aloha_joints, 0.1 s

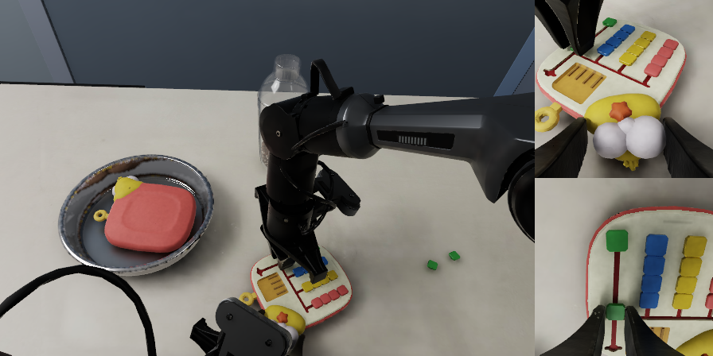R joints 46 123 -86 7 65 100, 282 -32 33, -6 1 -100, -88 -47 5, 13. L joints -82 121 -34 -61 -53 6, 175 -24 25, 74 -44 -51, -51 -86 1, 55. Camera 0 7 509, 68 -2 -73, 3 -100 4
[-1.434, 2.105, -0.585, -1.071, -0.922, 0.110, 0.55, 0.797, 2.155, -1.493, 0.126, 1.132, 1.743, 0.13]

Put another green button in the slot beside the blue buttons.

[-1.434, 2.105, -0.585, -1.071, -0.922, 0.110, 0.14, 0.793, 2.151, -1.496, 0.116, 1.125, 1.742, 0.00]
